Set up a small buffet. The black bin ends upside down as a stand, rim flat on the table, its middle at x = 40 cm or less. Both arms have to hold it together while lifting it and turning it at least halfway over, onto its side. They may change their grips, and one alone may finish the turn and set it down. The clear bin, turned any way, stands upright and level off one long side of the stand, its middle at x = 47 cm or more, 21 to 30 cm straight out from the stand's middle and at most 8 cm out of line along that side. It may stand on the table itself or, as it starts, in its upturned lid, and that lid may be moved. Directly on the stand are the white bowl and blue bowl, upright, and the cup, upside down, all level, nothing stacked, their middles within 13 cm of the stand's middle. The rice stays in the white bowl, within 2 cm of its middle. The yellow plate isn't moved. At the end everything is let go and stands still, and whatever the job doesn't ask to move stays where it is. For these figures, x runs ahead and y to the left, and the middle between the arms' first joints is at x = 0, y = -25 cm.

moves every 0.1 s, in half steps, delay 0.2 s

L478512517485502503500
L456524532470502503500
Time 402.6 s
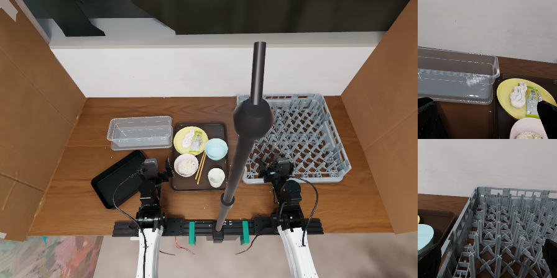C559 R566702349486507599599495514092 L446703348495511599599489507091

L447532543456508504500
L457512549462518505500
L460496556467522508500
L458496556469522509500
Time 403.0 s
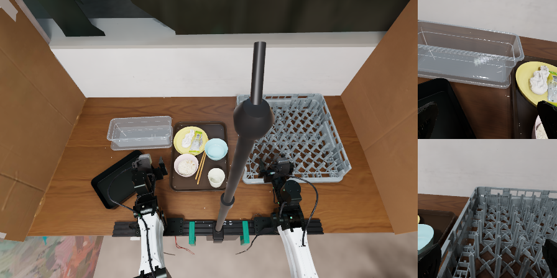C559 R566702349486507599599495514092 L436712352489534594598490515091

L452496558468520511500
L449500556468518511500
L462488545484514511500
L462488540488512512500
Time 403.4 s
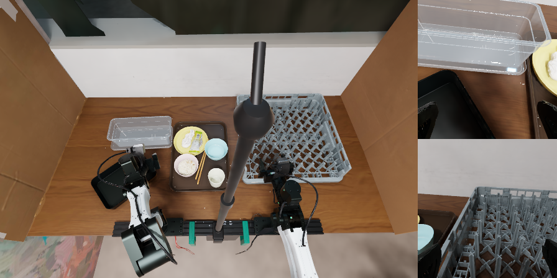C559 R566702349486507599599495514092 L428718360496558582599492511091

L465492535485510510500
L461494535484508507500
L466488531490508508500
L468486527494506510500
